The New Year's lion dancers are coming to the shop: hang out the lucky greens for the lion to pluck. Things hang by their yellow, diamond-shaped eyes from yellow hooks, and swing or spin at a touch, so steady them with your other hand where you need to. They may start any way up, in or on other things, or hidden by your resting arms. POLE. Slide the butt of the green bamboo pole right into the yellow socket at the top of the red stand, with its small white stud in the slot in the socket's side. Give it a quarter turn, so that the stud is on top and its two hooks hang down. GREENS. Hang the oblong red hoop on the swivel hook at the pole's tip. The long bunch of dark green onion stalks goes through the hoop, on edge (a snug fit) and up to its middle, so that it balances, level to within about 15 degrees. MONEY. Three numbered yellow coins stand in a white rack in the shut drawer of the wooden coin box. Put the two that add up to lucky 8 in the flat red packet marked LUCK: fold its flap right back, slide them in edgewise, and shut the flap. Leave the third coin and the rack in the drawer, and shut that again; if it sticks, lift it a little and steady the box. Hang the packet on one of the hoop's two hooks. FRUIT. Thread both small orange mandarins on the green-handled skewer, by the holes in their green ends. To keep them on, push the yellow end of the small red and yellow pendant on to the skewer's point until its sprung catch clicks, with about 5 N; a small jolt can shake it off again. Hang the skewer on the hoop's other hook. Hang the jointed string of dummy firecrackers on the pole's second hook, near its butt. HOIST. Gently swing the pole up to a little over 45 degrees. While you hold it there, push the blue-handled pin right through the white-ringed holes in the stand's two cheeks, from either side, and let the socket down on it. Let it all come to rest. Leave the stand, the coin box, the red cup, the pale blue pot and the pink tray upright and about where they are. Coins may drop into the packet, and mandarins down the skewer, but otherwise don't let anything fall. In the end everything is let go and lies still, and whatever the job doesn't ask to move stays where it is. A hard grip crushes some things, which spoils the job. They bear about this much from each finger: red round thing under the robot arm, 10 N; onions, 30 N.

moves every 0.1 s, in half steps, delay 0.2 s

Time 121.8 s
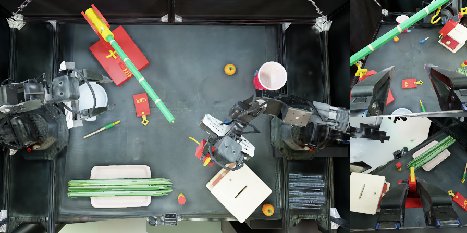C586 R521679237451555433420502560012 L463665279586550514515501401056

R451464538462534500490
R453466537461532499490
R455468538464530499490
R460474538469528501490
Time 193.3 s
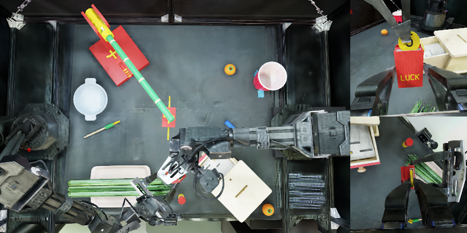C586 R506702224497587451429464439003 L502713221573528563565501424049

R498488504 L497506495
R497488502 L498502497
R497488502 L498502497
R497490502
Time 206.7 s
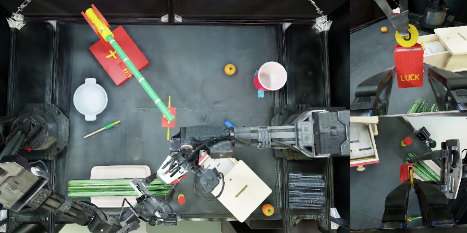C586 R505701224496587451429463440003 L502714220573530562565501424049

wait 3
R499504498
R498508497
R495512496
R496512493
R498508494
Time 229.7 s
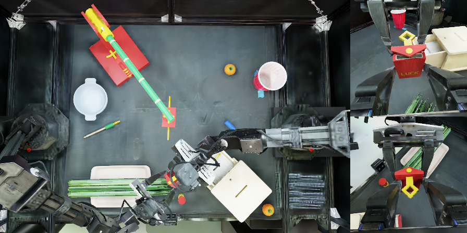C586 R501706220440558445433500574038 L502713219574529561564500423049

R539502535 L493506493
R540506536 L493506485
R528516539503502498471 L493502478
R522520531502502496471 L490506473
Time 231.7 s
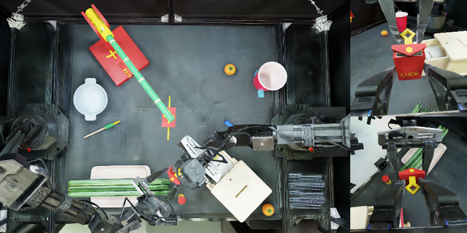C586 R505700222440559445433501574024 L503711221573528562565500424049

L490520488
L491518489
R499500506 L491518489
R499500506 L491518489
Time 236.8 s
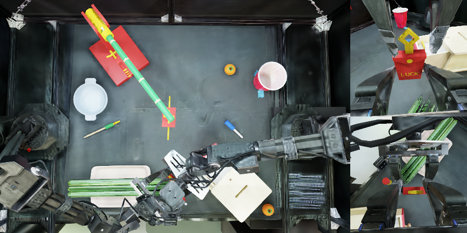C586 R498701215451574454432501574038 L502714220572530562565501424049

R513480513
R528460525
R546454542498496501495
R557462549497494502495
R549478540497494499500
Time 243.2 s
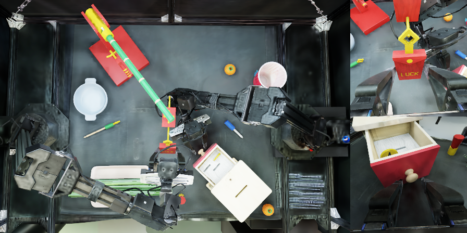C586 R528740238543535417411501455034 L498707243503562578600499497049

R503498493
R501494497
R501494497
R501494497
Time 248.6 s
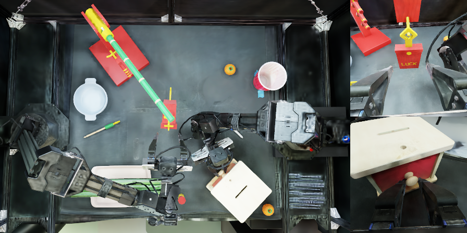C586 R547737218541537416410500456022 L498711254503535594600499497062

hold
hold
hold
hold
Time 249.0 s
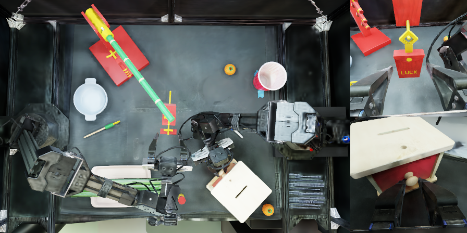C586 R547737218541537416410500456022 L498711254503535594600499497062

hold
hold
hold
hold
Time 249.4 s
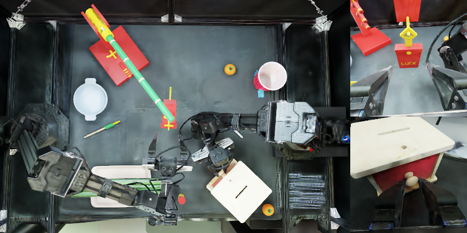C586 R547737218541537416410499456022 L498711254503535594600499497062

hold
hold
hold
hold
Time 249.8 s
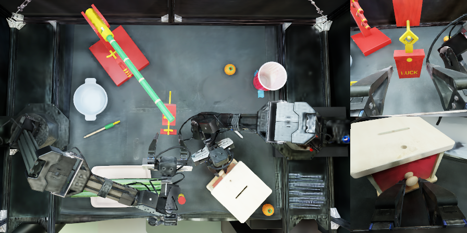C586 R547737218541536416410499456022 L498711254503535594600499497062

hold
hold
hold
hold
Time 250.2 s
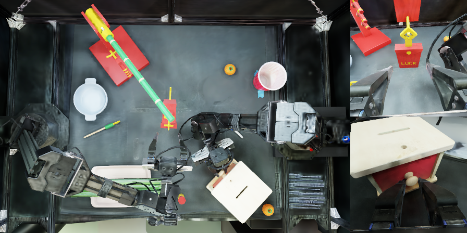C586 R547737218541536416410499456022 L498711254503535594600499497062

hold
hold
hold
hold
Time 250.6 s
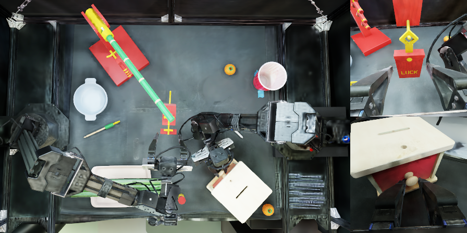C586 R547737218541536416410499456022 L498711254503535594600499497062

hold
hold
hold
hold
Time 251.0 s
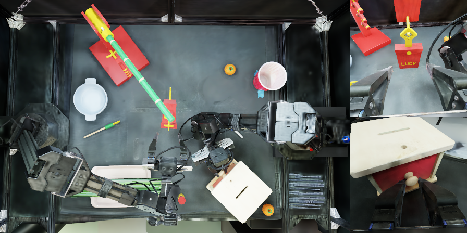C586 R547737218541536416410499456022 L498711254503535594600500497062

hold
hold
hold
hold
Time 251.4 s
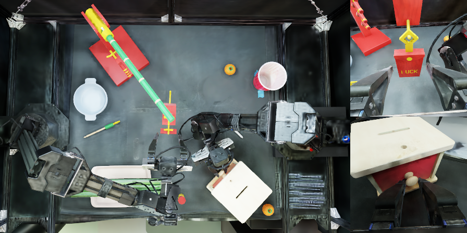C586 R547737218541536416410499456022 L498711254503535594600500497062

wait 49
R499500498500500500514 L500492474
R500500500500500500514 L498484452
R499500498500500500510 L484488449490508506466
L468496457480518513466
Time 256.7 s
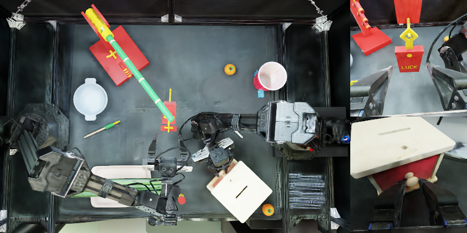C586 R547737218542537417411499455032 L497711250503535594600500497056

L457504485471522518480
L452508507467524519500
R492488517 L451514517467524519500
R480476536 L449518521467524519500
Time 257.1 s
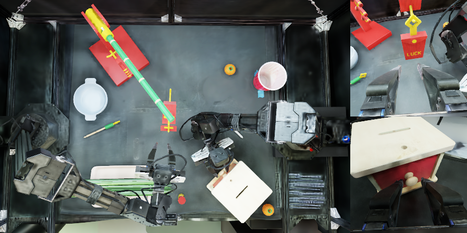C586 R547737218542537417411499455033 L491713246509548587598509484030

R488460555507498507525 L452518521469522518500
R497452569512498516525 L456518521470520517500
R499454562514498517514 L464514518477516512500
R513456558516496518500 L466514514478516514500
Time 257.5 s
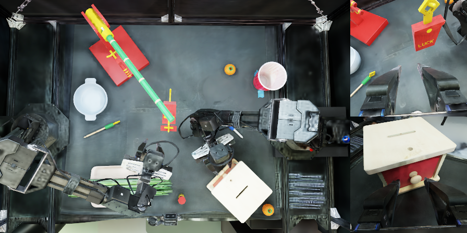C586 R548732224545540420413499451056 L483717249515565575593516468030

R523452559519494519500 L463516517478516514500
R524454556516496518500 L466514517480514513500
R526454555517496520500 L464516518477514512500
R529452557521494522500 L463518517475516513500
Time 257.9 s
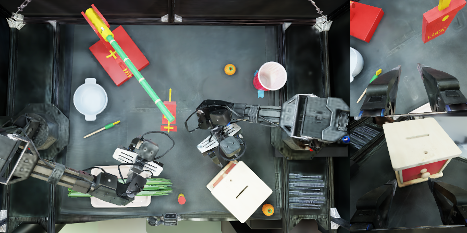C586 R553724234544553428417495445057 L477720251516576563587520455030

R526456552520494520500 L468514516480514513500
R531456549522492524500 L463518517476516515500
R539454546524488527500 L456522516473520517500
R526466533517492520500 L466516514479512511500
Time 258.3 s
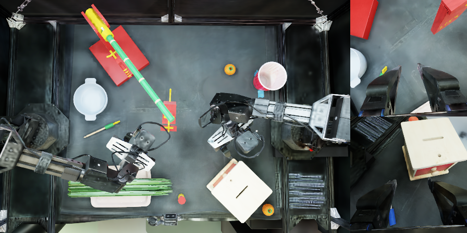C586 R560716242542567439421493439057 L470723253514585550579521442030

R528468522518492521500 L464518514477512512500
R537468517523490525500 L455524512473518517500
R546468497528486529500 L449528516470520519500
R547474477529486531500 L448528519468520520500
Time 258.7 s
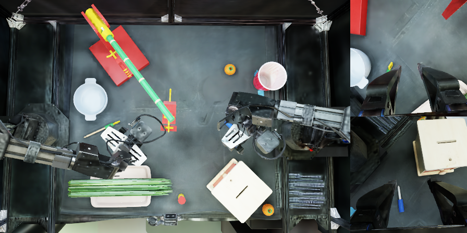C586 R566710245537578449427491433057 L465725255511592538571519432030

R543486456527486528500 L451526517469518518500
R537496443523488525500 L455524515470516517500
R525500451517492520500 L466520510477512512500
R520506447515494519500 L467520507477512512500
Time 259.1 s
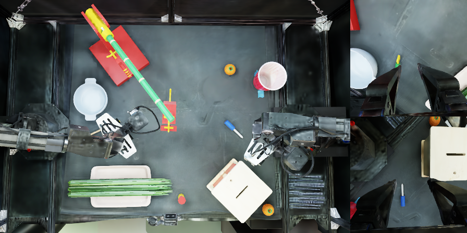C586 R575707238527591468435492424057 L456729258503598519558514420030

R518510439515494516500 L462522508476514515500
R517510437512492516500 L464520511478510514500
R515512434511492514500 L464518511478510514500
R512514430511496514500 L463520509476512515500
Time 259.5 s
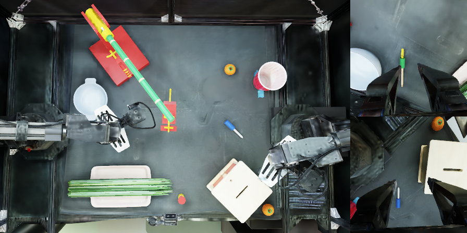C586 R581708226519596479441494419057 L450732260495600505547507412030

R511512431509496513500 L462522508479512516500
R510516430509494511500 L474518505488506510500
R506518425509496511500 L488512500493500504500
R502512425506496510500 L493510497
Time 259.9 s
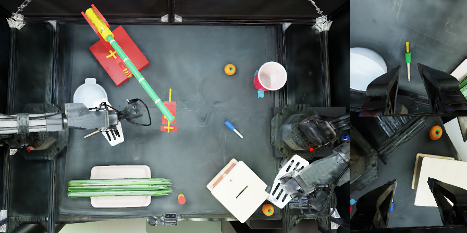C586 R585710217514598486444496417057 L445734262489599497541502409030

R500510419503496512500 L494508499
R499512417503498512500 L496508500
R499512420502498511500 L497508499
R499512417502498511500 L497508499
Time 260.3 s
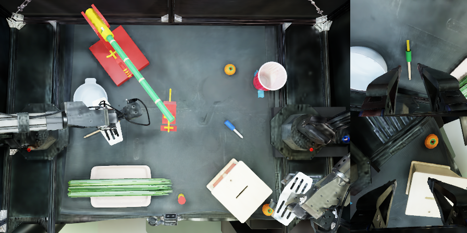C586 R588714206509599493447499415057 L445734261488599496541501409030

R499510420501498509500
R499508425501498509500
R494504439500500507500
R493502448497500507500
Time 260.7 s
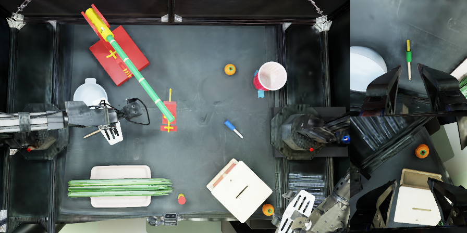C586 R590717195505600498450501414057 L444735261488599495541501409030

R493502452496500505500
R493500455498500504500
R493498459
R492498465496502505500
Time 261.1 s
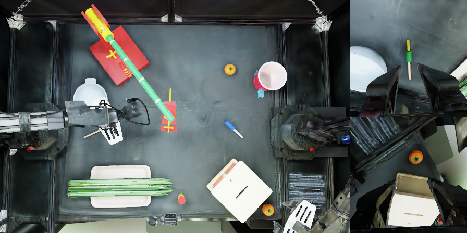C586 R591719189503600501451502413057 L444735261488599495541501409030

R493498467496502505500
R493498467
R492496465495502503500
R491496470
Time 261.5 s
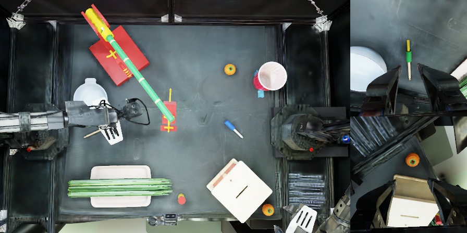C586 R592720186502600502452503412057 L444735261488599495541501409030

R490494473495502503500
R489494479494502502500
R490492480494502502500
R489492483494504502500
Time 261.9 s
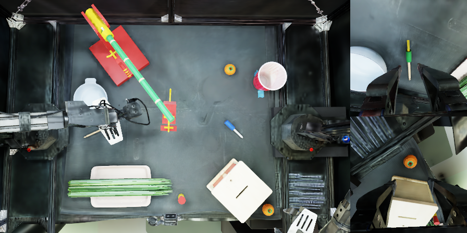C586 R592720184501600503452503412057 L444735261488599495541501409030

R488492481494504502500
R491496487
R493496493
R495498496
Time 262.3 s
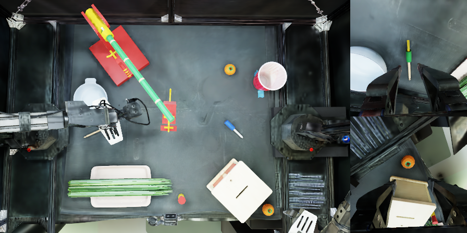C586 R592719182500600501452501412057 L444735261488599495541501409030

R496498498
hold
hold
hold
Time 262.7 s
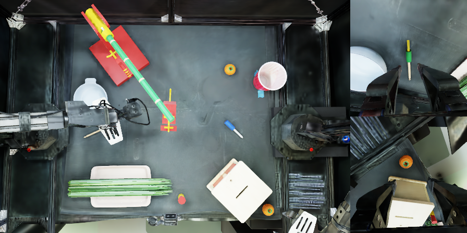C586 R591719182500600500451500413057 L444735261488599495541501409030

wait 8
R500520507
R499534510
R499542517
R501532516
R501528516
R502530515
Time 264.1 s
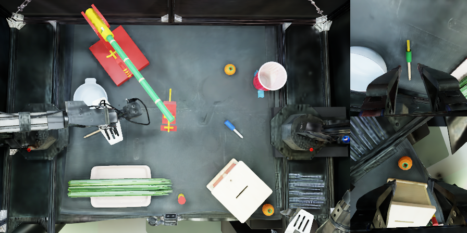C586 R591723182500600499450499413057 L444735261488599495541501409030

R501530516
R501526516
R501524516
R501526516
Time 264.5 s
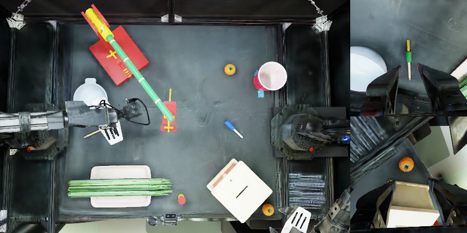C586 R590727183500600498450499413057 L444735261488599495541501409030

R502526515
R502520515
R503514512
R502510511
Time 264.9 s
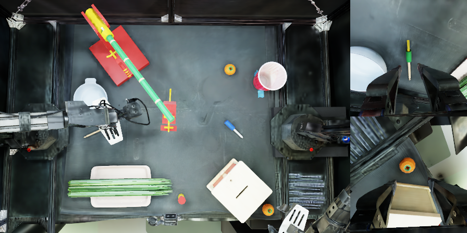C586 R590729184500600498450499413058 L444735261488599495541501409030

R502510511
R502508511
R502508511
R501506509
R502504506
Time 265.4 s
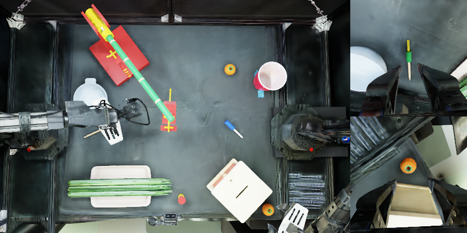C586 R591730185500600499450499413058 L444735261488599495541501409030

hold
hold
hold
hold
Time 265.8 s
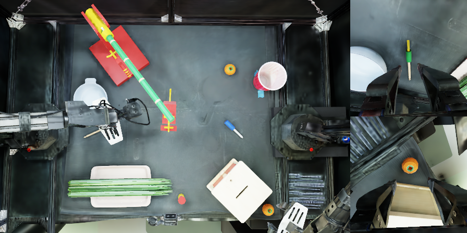C586 R591731185500600500451500413058 L444735261488599495541501409030

hold
hold
R501500502
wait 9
R500526500498500501500 L496522498
R502548499 L492542498499500503500
R502550499 L491544496
R500546500 L492538495
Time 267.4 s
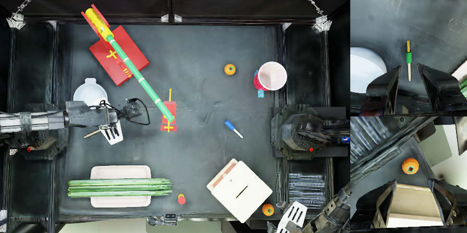C586 R591735185500600499451499413058 L444739261488599495542501409030

R500542500 L492532495
R501540502 L492526495
R501534502500498500500 L492522495
R501528502 L495518496
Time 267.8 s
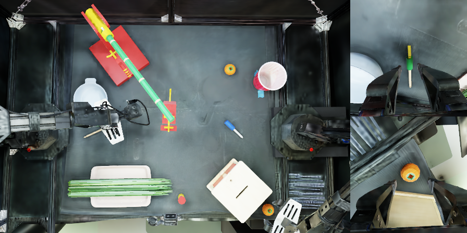C586 R591741185500600498451498413058 L443744261487599495542501409030

R501518502 L495512496
R501516502 L497510495
R502520503 L495512496
R501522502 L494514494
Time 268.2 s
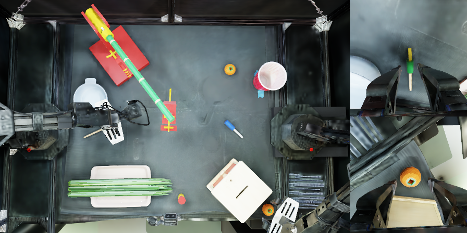C586 R591744185499600498451498413058 L443746261487599495542501409030

R501522502 L495516496
R501516502 L495512496
R502510503 L494508494
R500508504 L495504496
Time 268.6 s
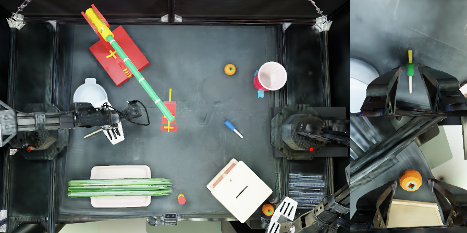C586 R591747185499600498451498413058 L443748261487599495542501409030

R501506502 L495502496
R500506504 L495502496
R500504504 L495502496
R501504502 L497502495
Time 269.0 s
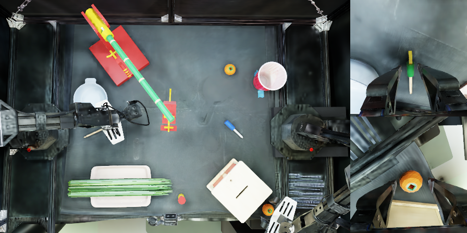C586 R591747185500600498451498413058 L443748261487599495542501409030

L498502497
hold
hold
hold
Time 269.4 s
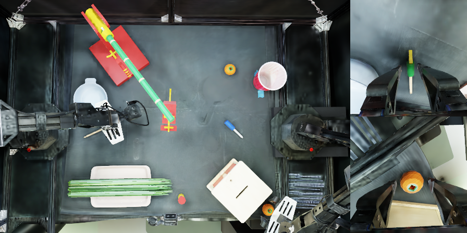C586 R591748185500600498451498413058 L442749261487599495542501409030

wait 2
R500498500500500500460 L500500500500500500471
R500498500500500500460 L500500500500500500471
R500500500500500500460 L500500500500500500486
R500500500500500500460 L500500500500500500491
R500500500500500500460 L500500500500500500491
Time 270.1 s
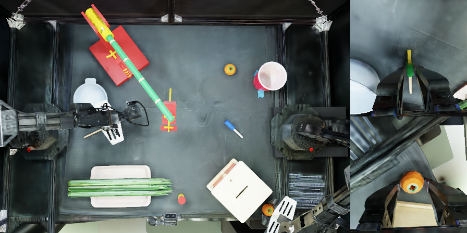C586 R591748185500600498452498413041 L442749261487599495542501409011

R500500500500500500460 L500500500500500500491
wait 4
R500468500 L502470496
R500436500 L506440491
R497404499498508504490 L517410489
R494388499496514505490 L523398488500496496491
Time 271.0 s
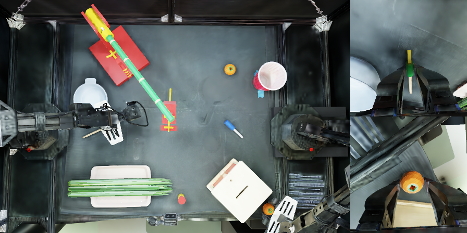C586 R591744187500600500452500413041 L441745260485599494541501409011

R489396509494526509490 L530412481491484496491
R481406519492536510490 L539430475482474497491
R468418520493540512490 L542450473476468496491
R455420519493542512490 L540464477475464497491
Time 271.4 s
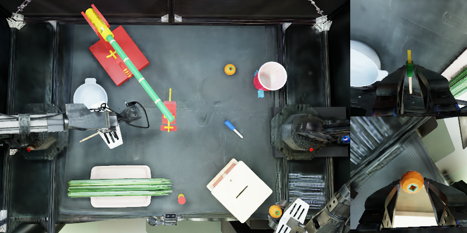C586 R591728190496600500440497420041 L445732256485598488546497411011

R460442511494530509490 L530478488482472497491
R457444511494528509490 L529482486483474499491
R450438511495534510490 L532478484480472499491
R453446509494530509490 L530480488483474499491
